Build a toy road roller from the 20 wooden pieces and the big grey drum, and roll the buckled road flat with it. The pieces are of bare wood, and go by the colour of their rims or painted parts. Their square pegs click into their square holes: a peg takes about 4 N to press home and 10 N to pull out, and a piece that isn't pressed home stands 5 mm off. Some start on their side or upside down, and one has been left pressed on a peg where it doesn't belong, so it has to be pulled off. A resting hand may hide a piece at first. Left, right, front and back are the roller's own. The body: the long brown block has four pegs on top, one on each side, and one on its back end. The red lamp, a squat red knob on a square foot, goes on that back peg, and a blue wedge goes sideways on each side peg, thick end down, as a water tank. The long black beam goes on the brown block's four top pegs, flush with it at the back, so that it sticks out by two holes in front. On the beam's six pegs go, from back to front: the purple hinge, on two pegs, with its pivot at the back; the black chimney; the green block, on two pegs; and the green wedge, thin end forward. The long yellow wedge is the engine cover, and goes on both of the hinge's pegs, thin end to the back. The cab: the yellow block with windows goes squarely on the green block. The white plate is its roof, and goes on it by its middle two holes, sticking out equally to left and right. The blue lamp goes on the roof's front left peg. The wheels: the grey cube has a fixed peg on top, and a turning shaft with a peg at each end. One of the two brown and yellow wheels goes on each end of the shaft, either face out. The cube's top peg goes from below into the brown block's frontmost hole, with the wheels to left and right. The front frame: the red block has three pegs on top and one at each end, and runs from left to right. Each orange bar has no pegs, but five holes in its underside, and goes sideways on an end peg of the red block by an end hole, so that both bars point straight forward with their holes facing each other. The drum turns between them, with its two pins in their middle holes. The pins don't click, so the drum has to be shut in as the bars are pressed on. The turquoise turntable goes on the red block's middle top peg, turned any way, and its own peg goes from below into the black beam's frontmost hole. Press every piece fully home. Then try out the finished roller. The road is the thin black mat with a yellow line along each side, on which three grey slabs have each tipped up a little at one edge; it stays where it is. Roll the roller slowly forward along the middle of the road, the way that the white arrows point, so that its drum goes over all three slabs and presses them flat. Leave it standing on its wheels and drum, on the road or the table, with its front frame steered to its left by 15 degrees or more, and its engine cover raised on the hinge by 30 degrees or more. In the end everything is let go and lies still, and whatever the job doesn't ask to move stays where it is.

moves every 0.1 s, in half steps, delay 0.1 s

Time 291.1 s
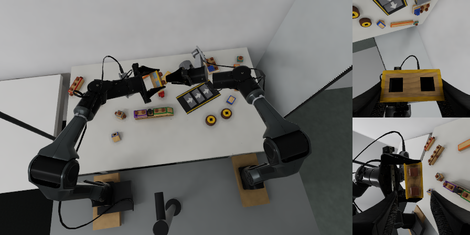C567 R491650351406533502531587538049 L483652353583533545465468588063

L512504493491508492490
L508506496493504496490
L503506499
hold
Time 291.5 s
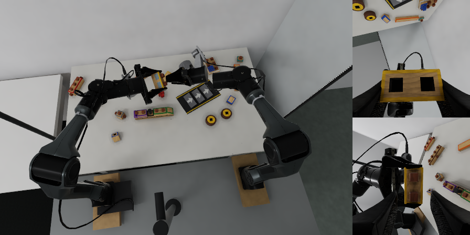C567 R491650351406533502531587538049 L484653353585531541467472590063

hold
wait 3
R480506501
R466512501499500497500
R462514504
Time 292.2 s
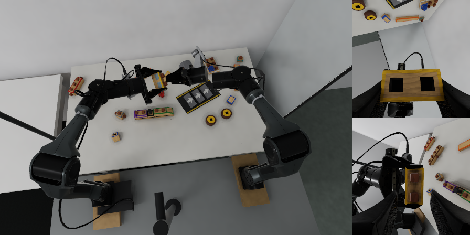C567 R490651351406533502531587538049 L484653352586531541467473590063

R461514505
R467512507
R471508507
R477506506
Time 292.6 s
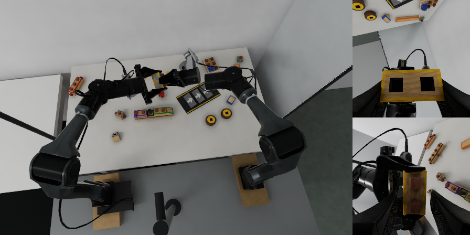C567 R484653350406535500532587538049 L484653353586531541467473590063

R482502505
R482502505
R481502504
R481502504
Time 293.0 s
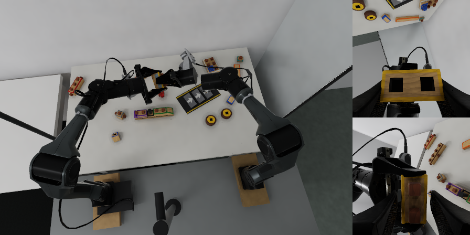C567 R481654351406535501532587537049 L484653353586531541467473590063

R483500503
R488498504
R493498503
R496498502
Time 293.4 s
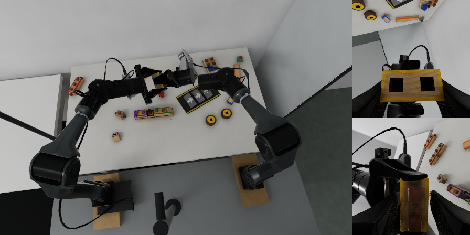C567 R479655351406535501532587537049 L484653353586531541467473590063

R496496502
R496498502
R497498501502502501460
R498498499502502501460
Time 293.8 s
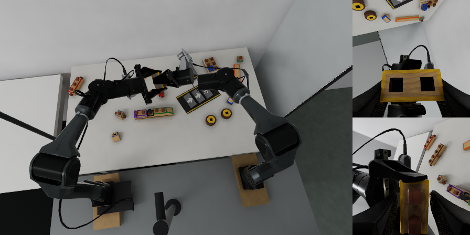C567 R479655351406535501533587537042 L484653353586531541467473590063

R500498500502500501465
R501500498503500499470
R501500498501500498470
R501500498500500500470
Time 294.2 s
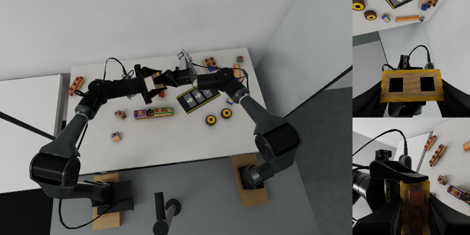C567 R479655351406534502532587537031 L484653353586531541467473590063

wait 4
L500500500500500500519
L500500500500500500519
L500500500500500500516
hold
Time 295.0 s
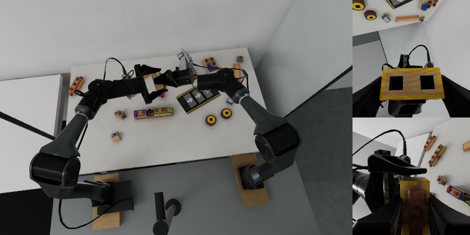C567 R479655351406534502533587537031 L484653353586531541467473590080

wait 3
L476492489
L453482481
L436478467
L433478456
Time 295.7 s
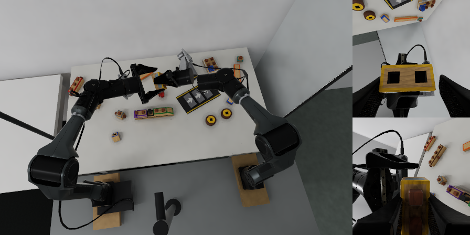C567 R479655351406534502533587537031 L480651352585531542465473590080

R512520518507500490490 L458490462
R526542534510502481490 L482498476
R534558546515502474490 L499506487
R542570556514502471490 L501508491
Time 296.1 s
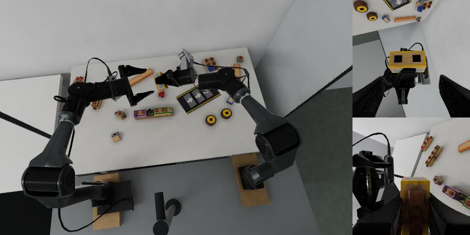C567 R481658354408540504538583541031 L472648348585530542466472590080

R545576559515502469490 L500508493
R547576560515502469490 L500508493
R551574557515502469490 L502506494
R555572558515502469490 L502502497
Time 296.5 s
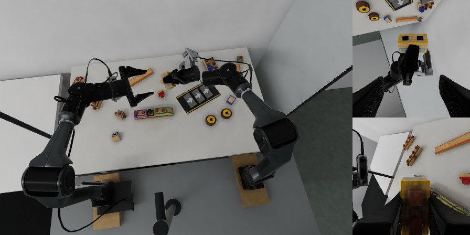C567 R488669361416553507550573547031 L472649347586531541466473590080

R560572559515502469490
R562570558514502468490
R565568557514502468490
R568568557514502468490
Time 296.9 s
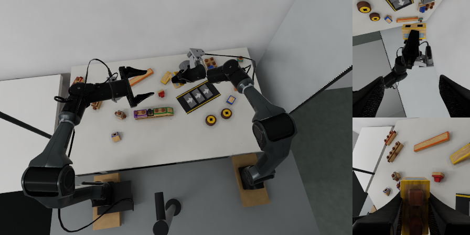C567 R496677368423563510559563551031 L472649347586531541466473590080

R571566556514502468490
R573564556511502469490
R575564554511502469490
R578562549511502469490
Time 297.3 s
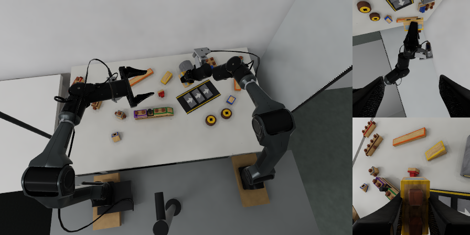C567 R506686374434574513566551555031 L472649347586531541466473590080

R581560548511502469490
R583558548511500469490
R585556549512500467490
R587556546509500468490
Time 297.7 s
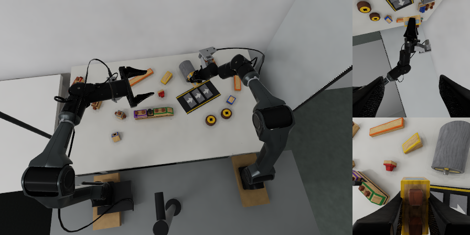C567 R517695379444582514572539558031 L472649347586531541466473590080

R584554543509502468490
R588552541508502469490
R591552541509500468490
R578542537510500473490
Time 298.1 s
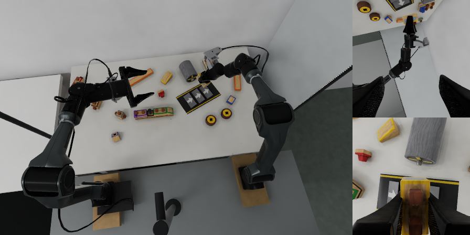C567 R528702383456589515575527560031 L472649347586531541466473590080

R581540537509500472490
R587542538510500471490
R582538540510500473490
R587540536509500472490
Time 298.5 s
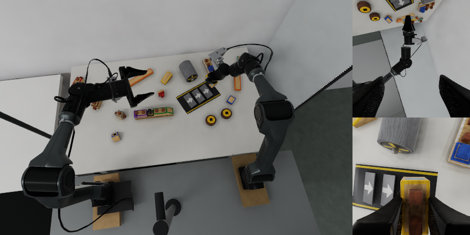C567 R538708386466593515577518562031 L472649347586531541466473590080

R586540537510500471490
R584538536510500471490
R566528531510500478490
R555528529509500482490
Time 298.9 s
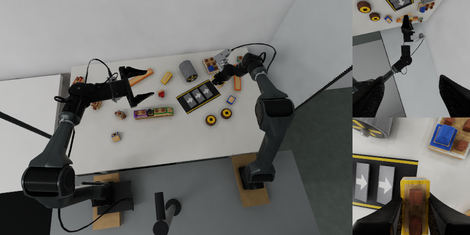C567 R548713388475596515577510563031 L472649347586531541466473590080

R549528528511500483490
R546530528511500483490
R541522525510502485490
R533524519508502488490
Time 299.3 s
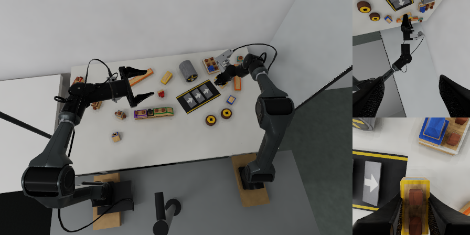C567 R552717390478596516577507564031 L472649347586531541466473590080

R529526517508502488490
R528526516508502488490
R526528515507502490490
R524528514507500490490
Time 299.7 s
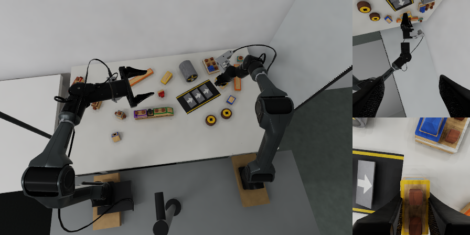C567 R552719390479597516577506563031 L472649347586531541466473590080

R524526514507500490490
R524524514507500490490
R523518513507502490490
R522514514508502491490
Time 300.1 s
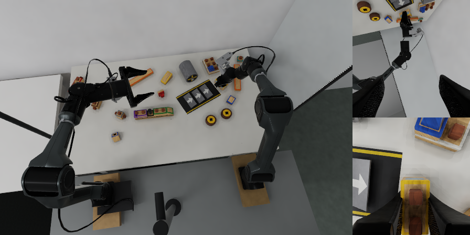C567 R553722390480597516577506564031 L472649347586531541466473590080

R522510514508502491490
R522510514508502491490
R520508513506500492490
R520508513506500492490
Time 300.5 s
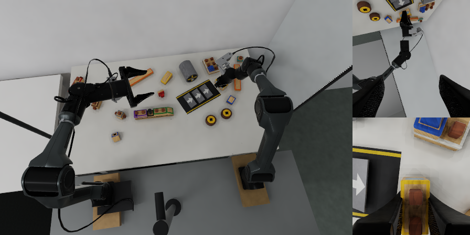C567 R553722390480597516577505563031 L472649347586531541466473590080

R519506510506500492490
R515504510504502493490
R511502505
R506502502
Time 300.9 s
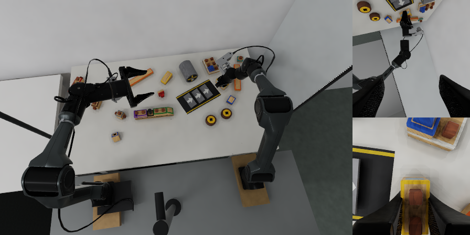C567 R555723392483597519577501564031 L472649347586531541466473590080

hold
hold
hold
hold
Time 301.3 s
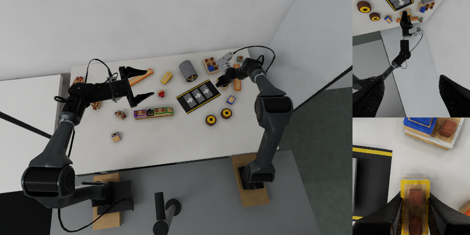C567 R555723392484597519577501564031 L472649347586531541466473590080

R500500500500500500519
R500500500500500500519
R500500500500500500516
hold
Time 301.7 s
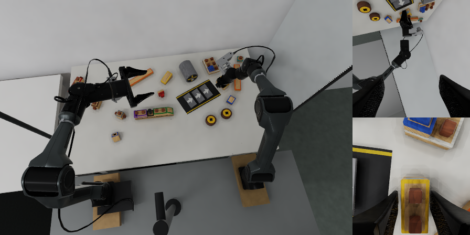C567 R555723392484597519577501563048 L472649347586531541466473590080

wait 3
R503468495
R508434491
R506410494502502501500
R502392504506504502500
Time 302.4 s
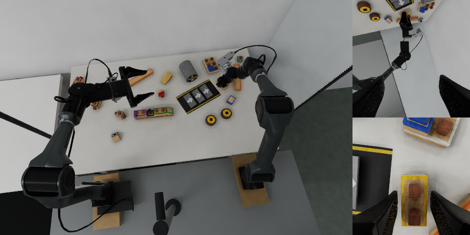C567 R556720391484597518578501563049 L472649347586531541466473590080

R491416521508510503500
R485444531509514504500
R477472538509516504513
R474486540511516505513
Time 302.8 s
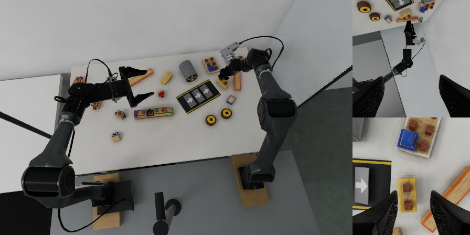C567 R557708395484596524582499557052 L472649347586531541466473590080

R469494547514516504516
R470496552516516505510
R469496554516516505515
R471494555517516507511
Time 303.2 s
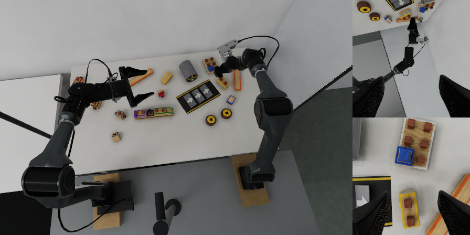C567 R552709401485594529587499549075 L472649347586531541466473590080

R470492557520516506508
R468490556520516506500
R476484544517510504500
R478482541516508505500
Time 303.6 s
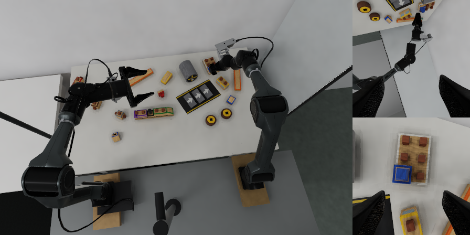C567 R549712407485593535591499541083 L472649347586531541466473590080

R479480539518508505500
R478478541518508505500
R481476536517506504500
R483478529514504504500
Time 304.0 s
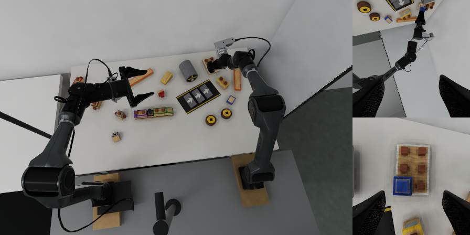C567 R546713410485591539593500536083 L472649347586531541466473590080

R485476531515504503500
R482472534517506504500
R479472536518506505500
R480472537518506505500
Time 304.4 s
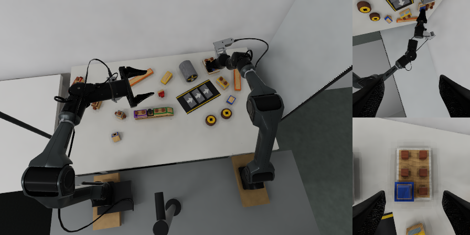C567 R545714412485590540594501533083 L472649347586531541466473590080

R485470531518502502500
R488468526514502500500
R492468523514500500500
R493468522514500500500
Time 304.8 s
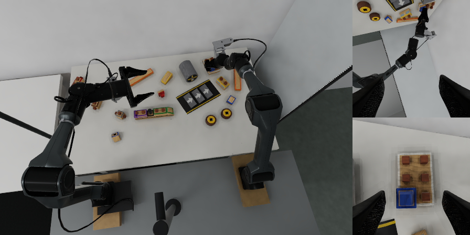C567 R544714413485589542595502531083 L472649347586531541466473590080

R491468521513498499500
R491468521512498501500
R493472517512498501500
R495480511507500500500
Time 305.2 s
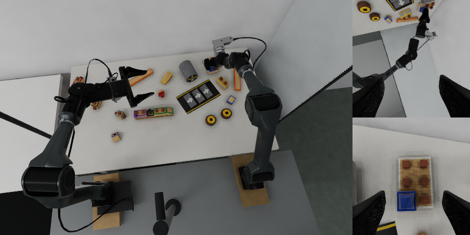C567 R543712415485588545595501531083 L472649347586531541466473590080

R498488506
R499492502
R499492502
R500494500
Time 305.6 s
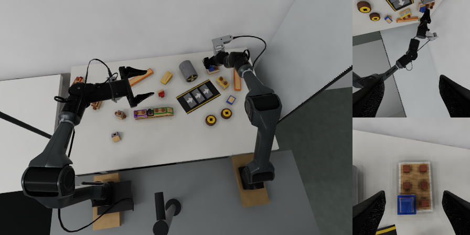C567 R543711416485587546595500531083 L472649347586531541466473590080

R500496500
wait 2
R500518507500496500500
R500534514
R501540517501494498500
R501548517
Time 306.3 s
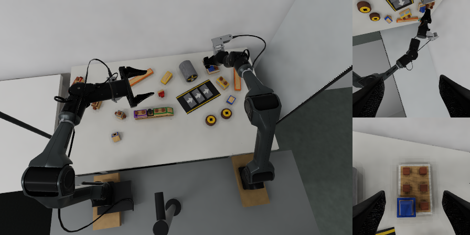C567 R543712417484587547594499533083 L472649347586531541466473590080

R502544516
R500536514
R498530513
R499524512
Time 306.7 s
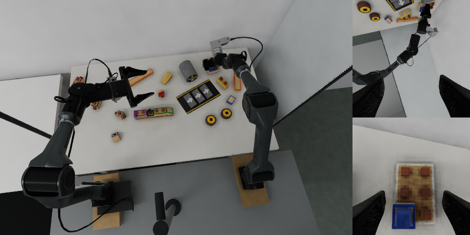C567 R542718419485587547594498534083 L472649347586531541466473590080

R499522509
R497524508
R497524508
R497520508
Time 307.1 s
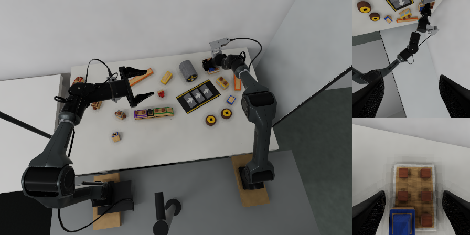C567 R542720420485587547594498534083 L472649347586531541466473590080

R498516506
R497514505
R498510503
R498510503
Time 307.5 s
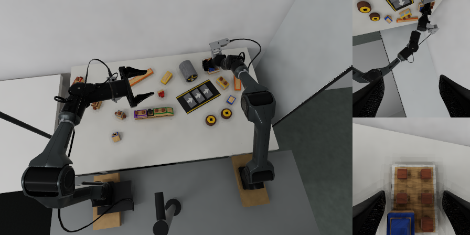C567 R542722421485587547594499534083 L472649347586531541466473590080

R498508503
R498508503
R499508502499500502460
R500504500499500502460
